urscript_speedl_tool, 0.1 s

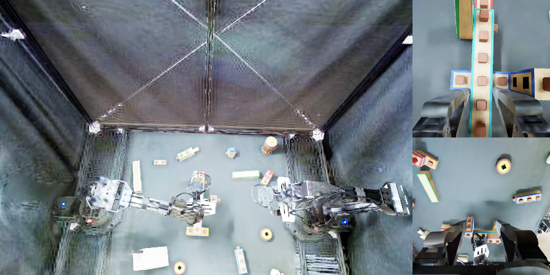R 266 981 212, -30 95 1, -3 0 -100, 46. L -10 1188 255, 8 91 40, 100 -8 -2, 31. Camera 1246, 2 90 44, 100 -2 0

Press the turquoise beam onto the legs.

speedl(in_tool([0.000, 0.000, 0.000, 0.00, 0.00, 0.00]), a=5) # right
rq_move(57) # right
speedl(in_tool([-0.010, 0.000, 0.010, 0.00, 0.00, 0.00]), a=5) # left
rq_move(255) # left
